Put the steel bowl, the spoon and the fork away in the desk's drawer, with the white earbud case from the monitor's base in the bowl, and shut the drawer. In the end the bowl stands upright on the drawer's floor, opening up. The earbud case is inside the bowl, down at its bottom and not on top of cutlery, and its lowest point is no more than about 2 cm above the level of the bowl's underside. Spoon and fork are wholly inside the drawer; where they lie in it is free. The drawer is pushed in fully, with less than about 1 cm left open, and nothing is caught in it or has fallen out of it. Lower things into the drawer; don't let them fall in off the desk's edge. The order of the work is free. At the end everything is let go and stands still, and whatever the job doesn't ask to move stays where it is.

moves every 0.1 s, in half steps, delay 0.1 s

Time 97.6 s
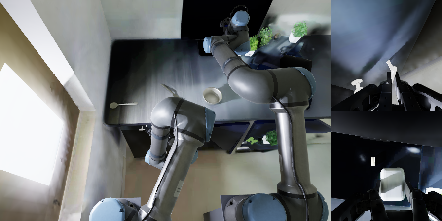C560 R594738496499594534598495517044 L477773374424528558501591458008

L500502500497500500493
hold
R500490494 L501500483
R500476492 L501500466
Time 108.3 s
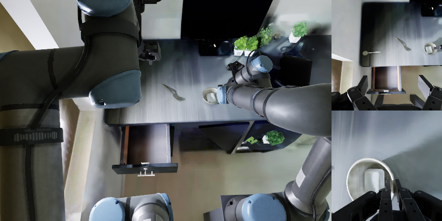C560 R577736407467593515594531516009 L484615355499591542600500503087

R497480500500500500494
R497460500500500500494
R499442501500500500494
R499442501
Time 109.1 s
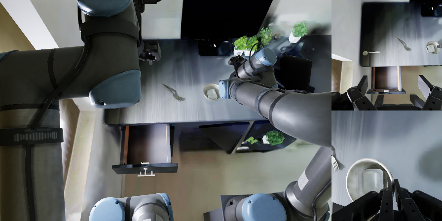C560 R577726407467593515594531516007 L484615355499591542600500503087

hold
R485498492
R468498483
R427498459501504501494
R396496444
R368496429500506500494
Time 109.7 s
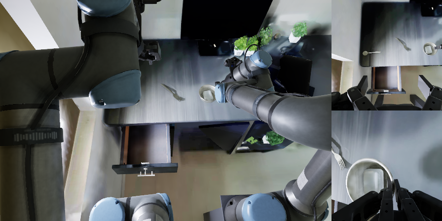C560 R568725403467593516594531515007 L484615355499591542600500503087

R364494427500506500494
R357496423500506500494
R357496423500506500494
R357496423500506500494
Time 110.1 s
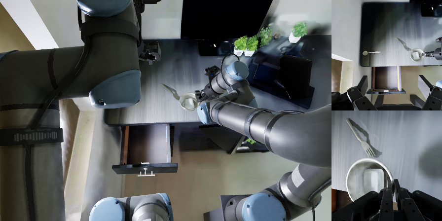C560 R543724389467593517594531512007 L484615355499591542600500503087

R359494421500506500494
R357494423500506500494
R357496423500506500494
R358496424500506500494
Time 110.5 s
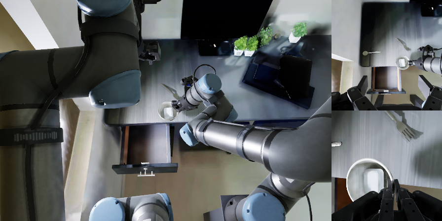C560 R516723375468593518595531508007 L484615355499591542600500503087

R357496423500506500494
R360508425501506499494
R363522426501506499494
R395568442
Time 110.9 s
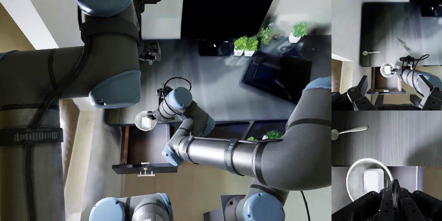C560 R490723361469593520595531504007 L484615355499591542600500503087

R424604459
R467646482
R486660491
R503654500
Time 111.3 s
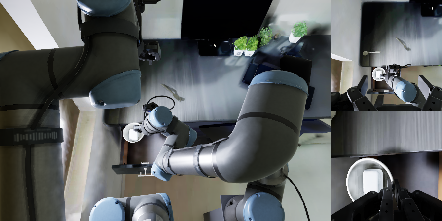C560 R477743355469593520595531504007 L484615355499591542600500503087

R503638500
R503596500
R503566500
R503534500
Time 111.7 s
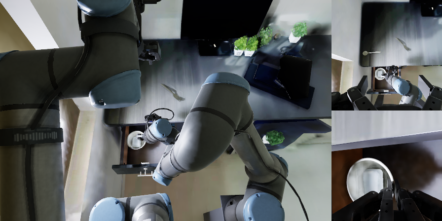C560 R477765354469593520595531503007 L484615355499591542600500503087

R503526500
R503514500
R501510501
R501506501500502500519
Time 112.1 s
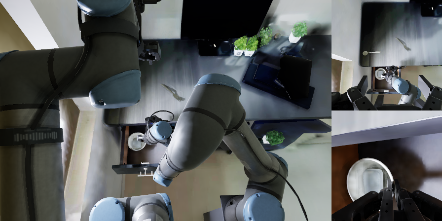C560 R477769354469593520595531503007 L484615355499591542600500503087

R501506501500502500519
R503504500500502500519
R501504499500500500508
hold
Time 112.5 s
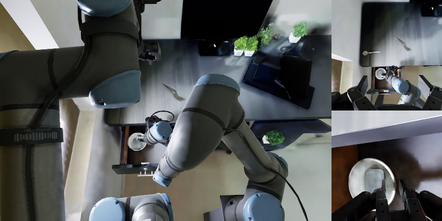C560 R477769355469593520595531503026 L484615355499591542600500503087

R501504499
hold
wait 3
R504482499
R506466497
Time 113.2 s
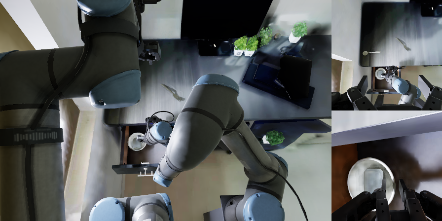C560 R477770354469593520595531503026 L484615355499591542600500503087

R506416497
R503384497
R503348506500498500500
R505344512499496499500
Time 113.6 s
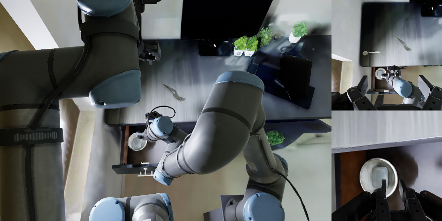C560 R478755354469593520595531503025 L484615355499591542600500503087

R520356545499486493500
R534376569498476489500
R554424608498462483500
R565456628495454480500
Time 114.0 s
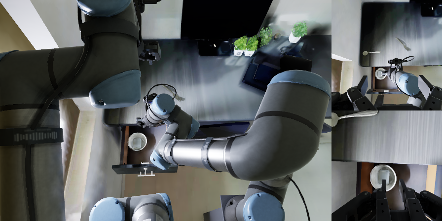C560 R483730363473595516596525513025 L484615355499591542600500503087

R573490643495450477500
R574498641495450474500
R575504640495450474500
R575502643495450474500
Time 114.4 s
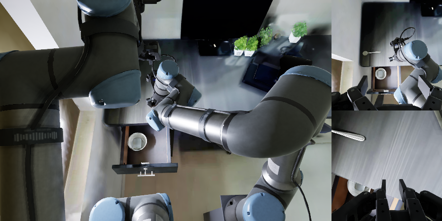C560 R496727388484599506590512542025 L484615355499591542600500503087

R570502631495454477500
R564502618495458480500
R545502584498472486500
R532500558499482490500
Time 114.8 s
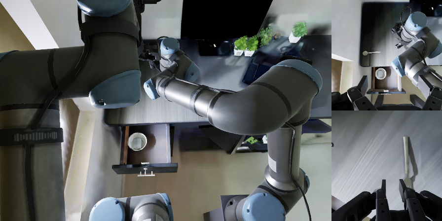C560 R508728411497600500575502566025 L484615355499591542600500503087

R515500525499492496500
R508500512
hold
hold
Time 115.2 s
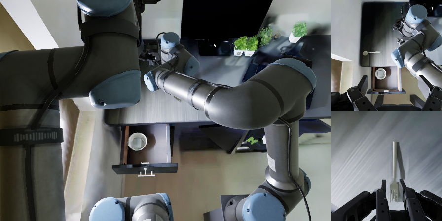C560 R510728416500600500571500570025 L484615355499591542600500503087

hold
R504514504
R505530509
R507552510
R508566512
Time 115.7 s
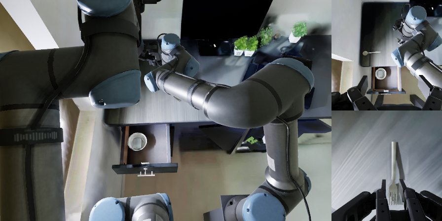C560 R511731417500600500571500570025 L484615355499591542600500503087

R507556507
R503540503
R501520499
R500514500
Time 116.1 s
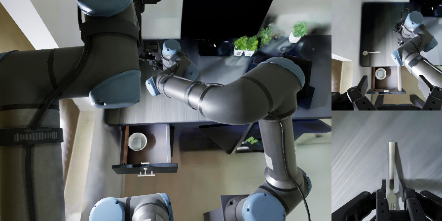C560 R512740418500600500571500570025 L484615355499591542600500503087

R500506500501500501475
R500502500501500501475
R500500500500500500476
R500496500500500500490
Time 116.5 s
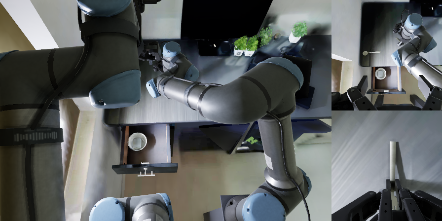C560 R512742418500600500571500570011 L484615355499591542600500503087

R500474500500500500490
R500454500500500500490
R499436501
R499434501
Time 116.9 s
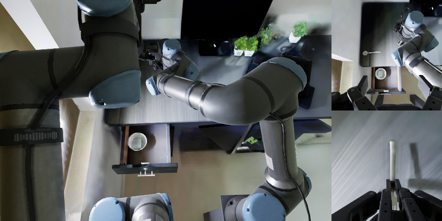C560 R512737417500600499571500570011 L484615355499591542600500503087

R500458500
R499480501
hold
hold
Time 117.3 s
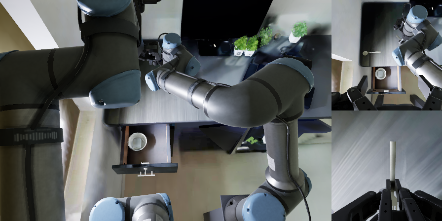C560 R512731418500600500571500570011 L484615355499591542600500503087

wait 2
R495498486500496500490
R490498468499492501490
R474496425494480503490
R463492395493472504490
R451490362490462504490
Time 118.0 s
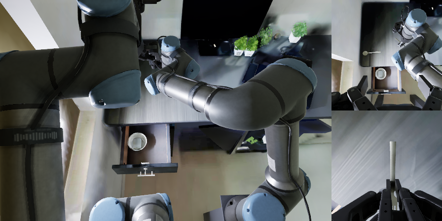C560 R509730409499600497566502575011 L484615355499591542600500503087

R449490354488460505490
R446492345487458507490
R446492345487458507490
R446490345488458505490
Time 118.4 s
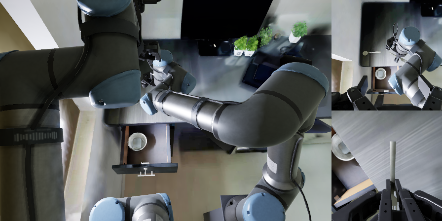C560 R500729382498599490545510589011 L484615355499591542600500503087

R446490345488458505490
R448496344488458505490
R448502347488458505490
R454540368490464504490
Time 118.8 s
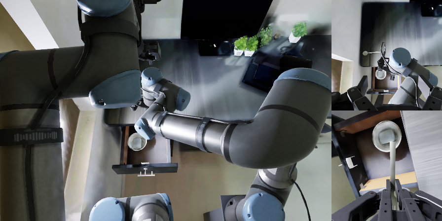C560 R490728354498598481519519596011 L484615355499591542600500503087

R463574390490470504490
R480622434494482503490
R490646463496490501490
R499658490
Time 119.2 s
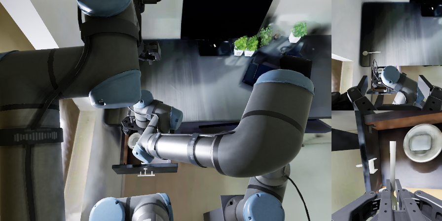C560 R484743337499597476502524597011 L484615355499591542600500503087

R500654494
R501622499
R503594497
R501554499
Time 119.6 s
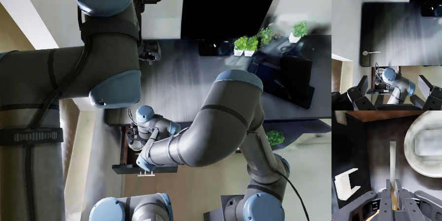C560 R483768336500597476502524597011 L484615355499591542600500503087

R501536499
R500516500
R500510500
R500506500500500500514
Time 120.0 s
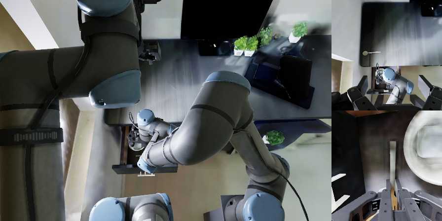C560 R484775336500597476502524597011 L484615355499591542600500503087

R501504499500500500512
R501502499500500500512
hold
hold
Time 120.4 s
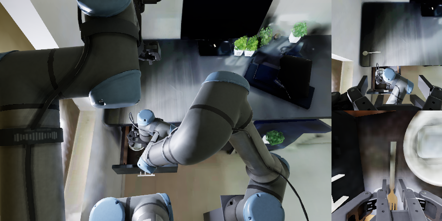C560 R484775336500597476501524597023 L484615355499591542600500503087

hold
R501484501
R500466503
R498416504
R498382504
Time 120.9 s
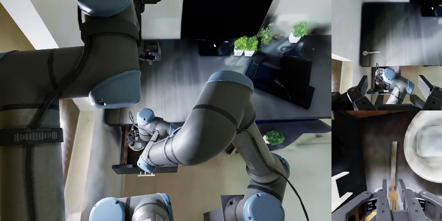C560 R484771336500597476502524597023 L484615355499591542600500503087

R497348506
R497342506
R482346530504498502506
R470356553507496502506
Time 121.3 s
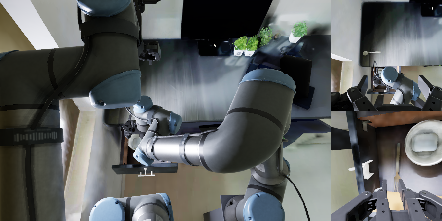C560 R483745337500597476501524597023 L484615355499591542600500503087

R446400594513492502505
R433434616514492501500
R421476639517490501500
R423492640517490501500
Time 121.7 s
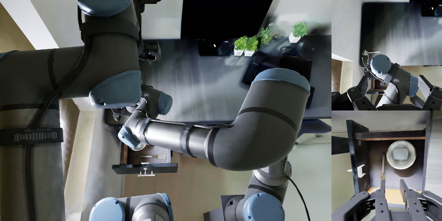C560 R473728354500599483497517599028 L484615355499591542600500503087

R421506641517490501500
R420504640516490499500
R424504633516492499500
R429504626514492501500
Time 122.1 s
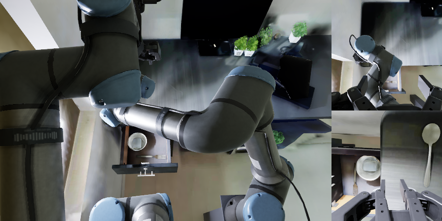C560 R458727379500600494490506599028 L484615355499591542600500503087

R451506592511494500500
R466504564506494500500
R488502525
R495500513
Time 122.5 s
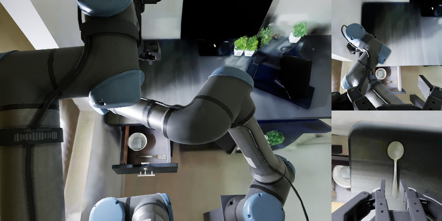C560 R449728395500600500486500599028 L484615355499591542600500503087

hold
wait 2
R500516503
R498532504
R497556506
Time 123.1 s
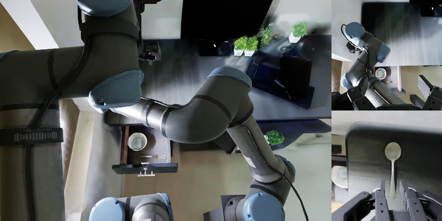C560 R449729396500600500486500599028 L484615355499591542600500503087

R498568504
R500560503
R500542503
R501522501
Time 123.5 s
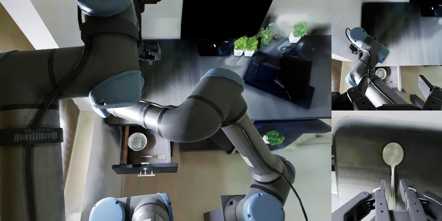C560 R448739397500600500486500599028 L484615355499591542600500503087

R501514501
R500506500501500499472
R500506500501500499472
R500504500500500500473
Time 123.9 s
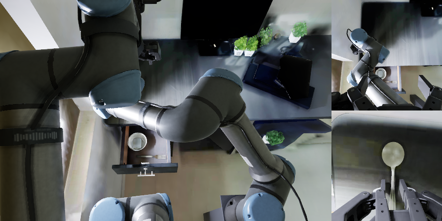C560 R448741397500600500486500599020 L484615355499591542600500503087

R499504499500500500488
R499480499500500500494
R500458500500500500494
R499438499500500500494
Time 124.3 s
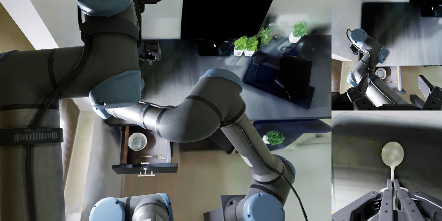C560 R449740397501600500486500599006 L484615355499591542600500503087

R497432500
R497456500
R497476500
R497494500
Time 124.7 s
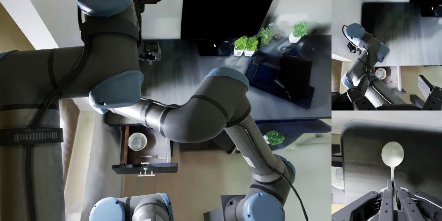C560 R449731397501600500486500599006 L484615355499591542600500503087

R497496500
R497496500
R497496500
R497496500
R499496501
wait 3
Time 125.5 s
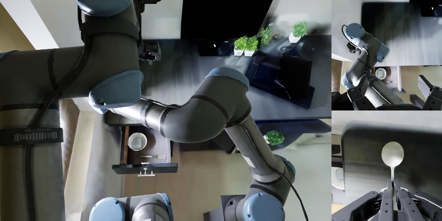C560 R448731397500600500486500599006 L484615355499591542600500503087

hold
R509500489501508499494
R519498479503516500494
R541496451506536497494
R559496431509550495494
R583494401512570492494
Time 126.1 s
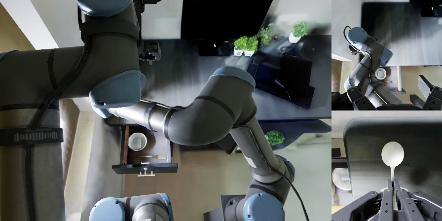C560 R453730391502600503501497600006 L484615355499591542600500503087

R596492389514580492494
R605490378516588494494
R605490378517588492494
R605494378514588492494
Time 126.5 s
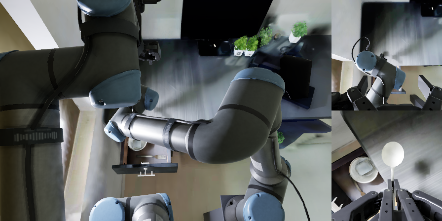C560 R471728371510599509549487586006 L484615355499591542600500503087

R605496378514588492494
R589532399513574493494
R572564416510560493494
R543616452506534495494
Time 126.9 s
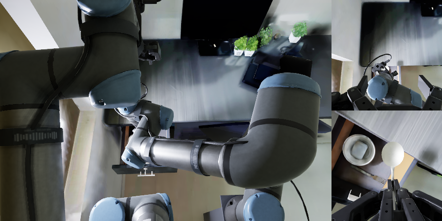C560 R489730350519598510584478549006 L484615355499591542600500503087

R525644471503520497494
R510664490
R506658495
R503626497
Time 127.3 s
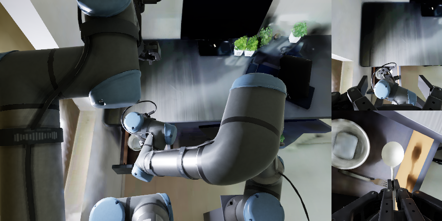C560 R493755346522597510590476537006 L484615355499591542600500503087

R503596497
R504556499
R504540499
R503520497
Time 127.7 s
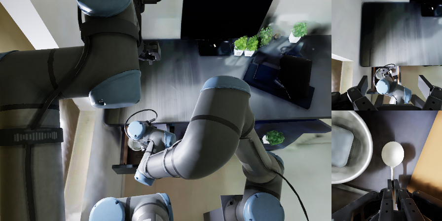C560 R493771346522597510590476537006 L484615355499591542600500503087

R503514497
R501508499499500499514
R503508500499500499512
R501506499500500500512
